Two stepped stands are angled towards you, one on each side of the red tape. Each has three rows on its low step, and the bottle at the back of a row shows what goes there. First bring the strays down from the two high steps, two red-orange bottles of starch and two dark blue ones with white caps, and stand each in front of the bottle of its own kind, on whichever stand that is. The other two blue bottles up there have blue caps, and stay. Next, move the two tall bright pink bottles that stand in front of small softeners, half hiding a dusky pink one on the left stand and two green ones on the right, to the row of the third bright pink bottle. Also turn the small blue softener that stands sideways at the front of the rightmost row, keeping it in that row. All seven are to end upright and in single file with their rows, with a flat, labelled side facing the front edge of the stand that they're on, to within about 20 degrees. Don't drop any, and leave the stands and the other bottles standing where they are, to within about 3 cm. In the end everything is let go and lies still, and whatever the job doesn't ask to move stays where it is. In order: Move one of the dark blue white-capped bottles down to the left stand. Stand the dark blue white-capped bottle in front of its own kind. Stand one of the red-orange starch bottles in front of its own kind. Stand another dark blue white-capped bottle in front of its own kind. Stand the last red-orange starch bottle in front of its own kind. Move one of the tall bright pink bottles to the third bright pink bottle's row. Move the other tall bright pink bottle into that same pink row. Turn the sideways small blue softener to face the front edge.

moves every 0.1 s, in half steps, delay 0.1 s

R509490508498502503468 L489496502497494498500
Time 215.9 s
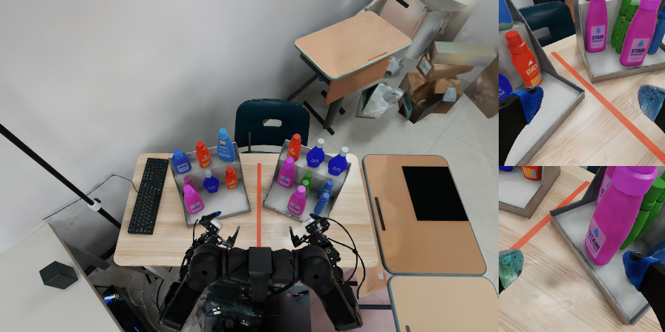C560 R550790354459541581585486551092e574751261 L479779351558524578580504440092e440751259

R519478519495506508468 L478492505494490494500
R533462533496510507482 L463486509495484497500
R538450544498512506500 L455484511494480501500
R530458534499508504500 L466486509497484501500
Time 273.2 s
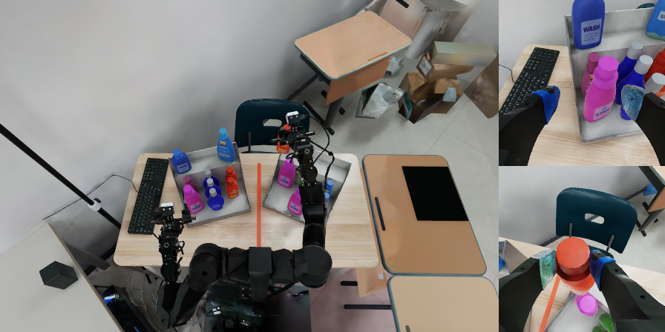C560 R533729427480550584597499524029e555737343 L426761361488535593599501512060e441752260

R442526453497474501490
R462518470497484501490
R467522469500486500490
R458532458499482502490
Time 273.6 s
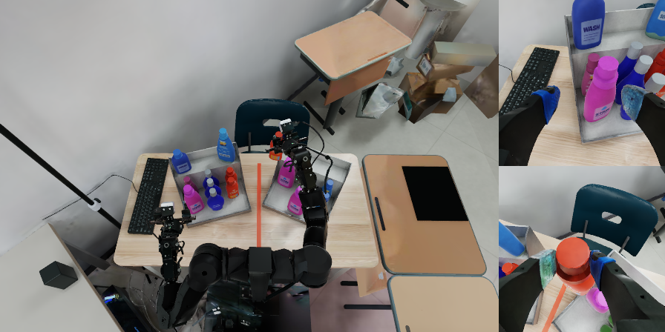C560 R525732420469550581593500536029e557742340 L426761361488535593599501512060e441752260

R448542452497478501490
R467528469496486499490e510516488
R467526469497488501490e513516487
R466536464500486500490
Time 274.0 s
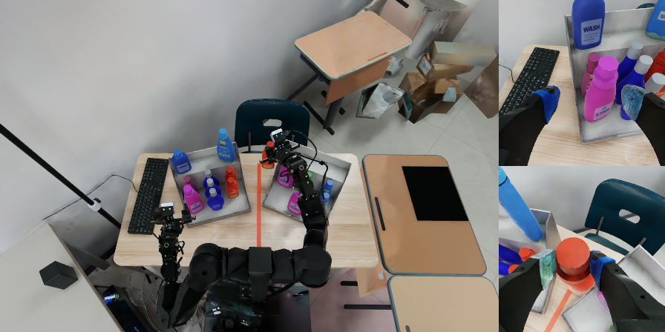C560 R517738413460551576589500547029e558747337 L426761361488535593599501512060e441752260

R456546454500482500490
R469534468497486501490
R471530471499486502490
R464536467501486503490
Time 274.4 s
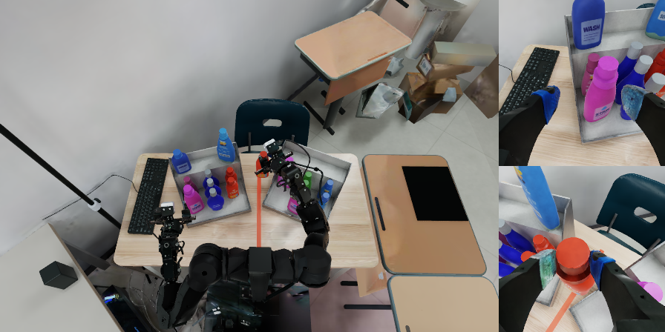C560 R510745406453551572584499555029e559752333 L426761361488535593599501512060e441752260

R458554458497484501490
R472536470497488501490
R471532474499488502490
R461540472499484502490
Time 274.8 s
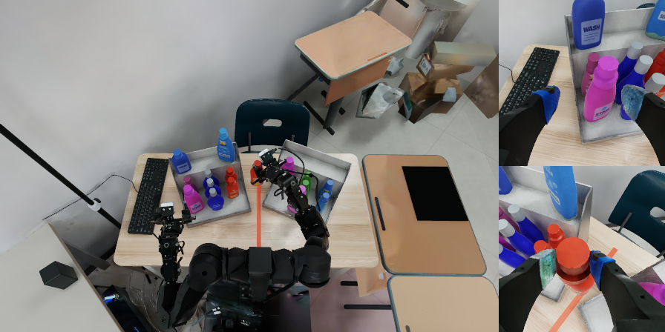C560 R504752400447551568579499562029e559757329 L426761361488535593599501512060e441752260

R455556463497482501490
R467538474497488501490
R467536481497490501490
R457544482499486502490
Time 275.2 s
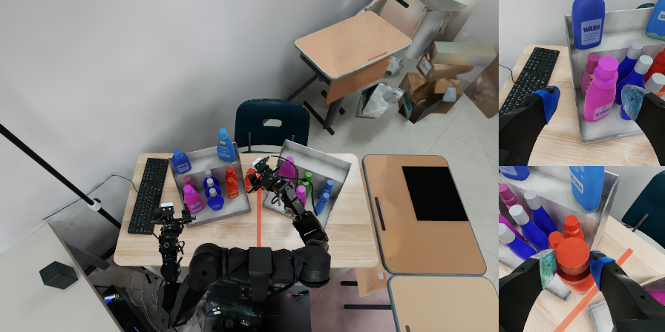C560 R497760395441551563572499569029e558760325 L426761361488535593599501512060e441752260

R450562474497482501490
R467546481494490501490
R472544489494492501490
R463550490499488502490
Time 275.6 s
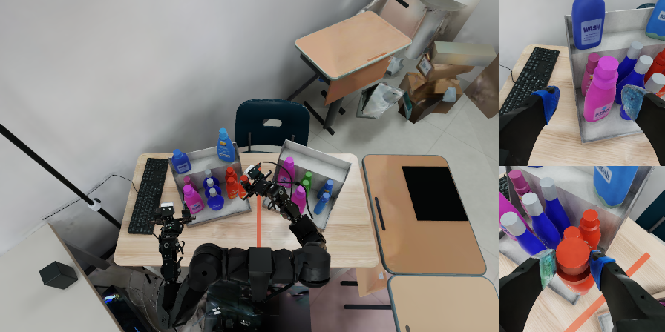C560 R490769392436551558566499575029e556762323 L426761361488535593599501512060e441752260

R457568486496486499490
R467570488496490499490
R478558493496494502490
R484548492494496501490e499500502
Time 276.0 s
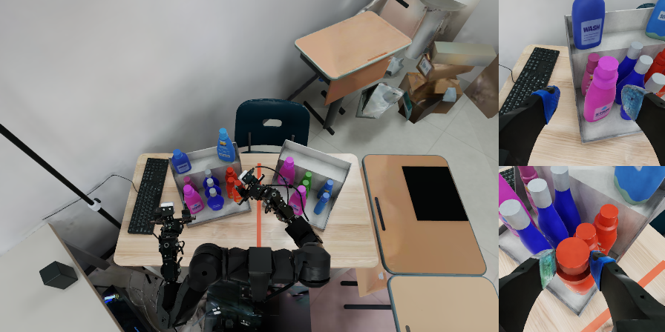C560 R483780390432550553560498580029e554763322 L426761361488535593599501512060e441752260

R487538494e502496504
R492530497
R499524502
R498522499
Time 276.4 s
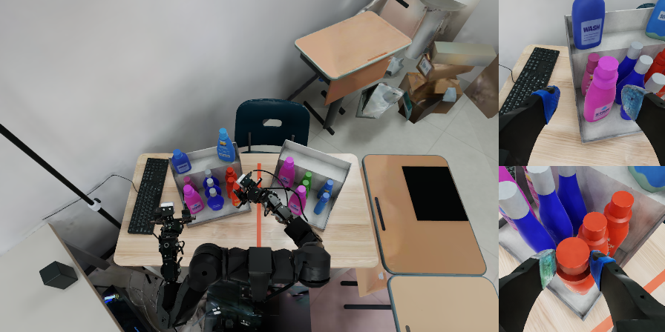C560 R482786390431551551559499581029e553763322 L426761361488535593599501512060e441752260

R494522494
R493518493
R494518494
R496518495
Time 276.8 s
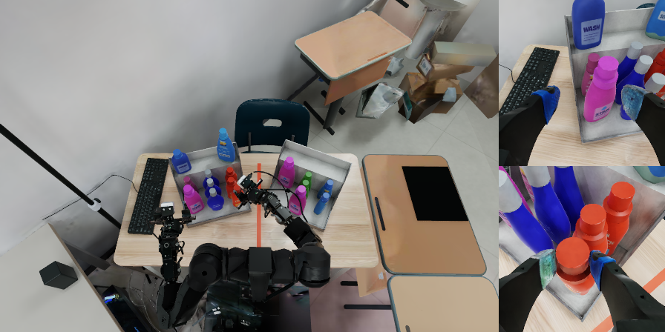C560 R482790390431551552560499580029e553763322 L426761361488535593599501512060e441752260

R494518494e504496505
R494512494497498501532e506496506
R498504499499498502532
R503504499497500501525
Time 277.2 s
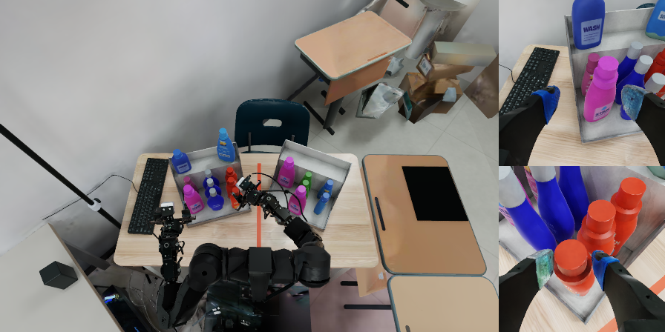C560 R480791389430550551558499582044e554763323 L426761361488535593599501512060e441752260

R505510496496502499506
R505512496
R502512497
R502508497
R501506498
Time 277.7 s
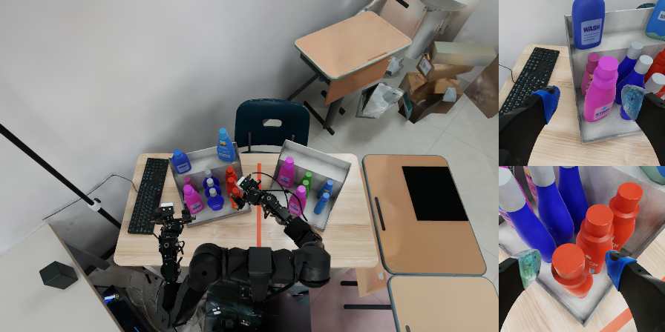C560 R480791389430550551558499581059e554763323 L426761361488535593599501512060e441752260

hold
hold
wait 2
R509488494 L510508511497496501500
R520476487 L519518522496492499500
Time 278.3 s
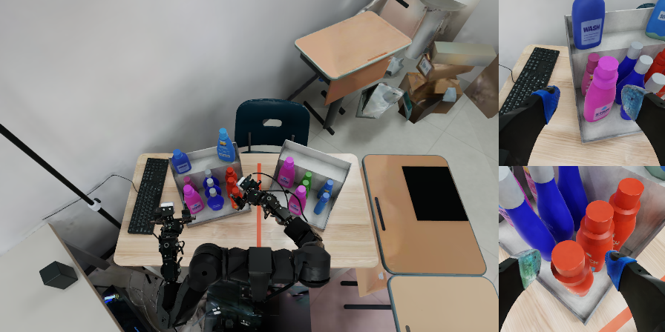C560 R481791389430550550558500581059e554763322 L425761361487535593599501514060e441753260

R535460480502504501500 L536524536494492498500
R547454476503506502500 L544526543494492498500
R535464480 L539518535497496498500
R539472480503508502500 L529510526498498496500
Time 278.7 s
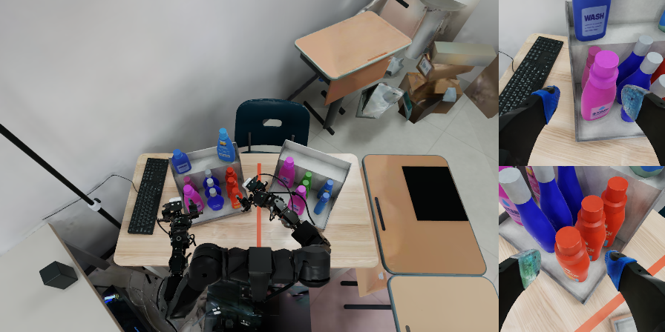C560 R488785385431550552561500580059e561763318 L430767367480540589598502522060e439756266

R553476477503516502500 L519510522497496498500
R562476474505518503500 L519510522498496499500
R564478475505518503500 L513506516
R566480476506518506500 L507502507
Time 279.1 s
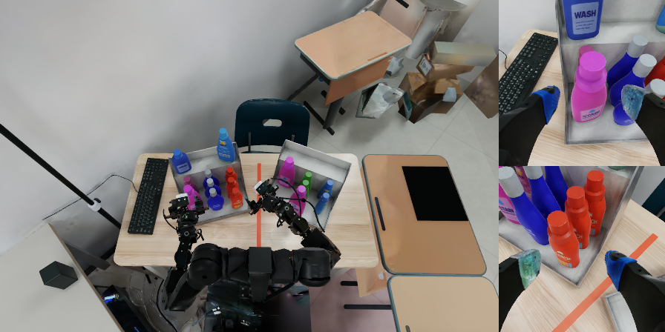C560 R499781381437548561569500572059e570763310 L434769370478542588597501524060e438759272

R566482479506518506500
R566484479505520503500
R566484479507520504500
R564484479507520504500
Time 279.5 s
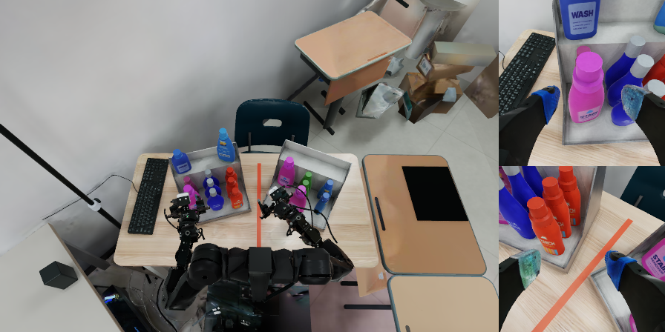C560 R514778377445544571579500561059e578761300 L435769371478542588597500524060e438759272

R568486480505522503500
R566484479505522503500
R568486480506520502500e522472445
R565484480506520502500e519470445
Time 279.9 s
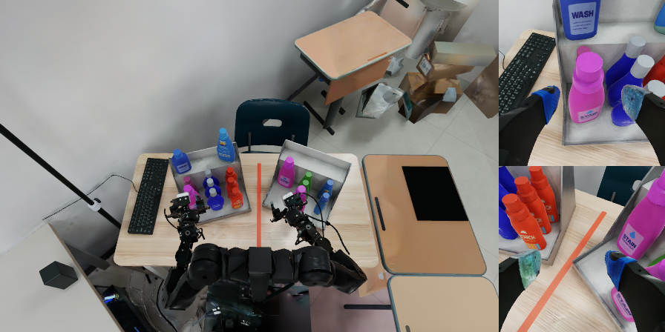C560 R528776373456541580588500548059e585755289 L434769371478542588597500524060e438759272

R566486479506522502500
R565484478506522502500
R566484476504524501500
R563480477504524501500
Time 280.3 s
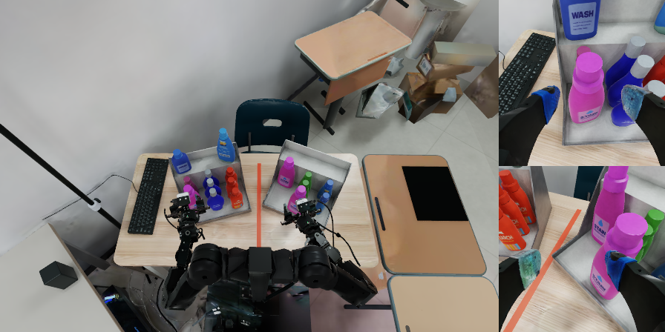C560 R542774368470537588595499532059e589748278 L434769371478542588597501524060e438759272

R553482477503520502500
R529488488502512501500
R524488489501510498500
R527486489503510499500
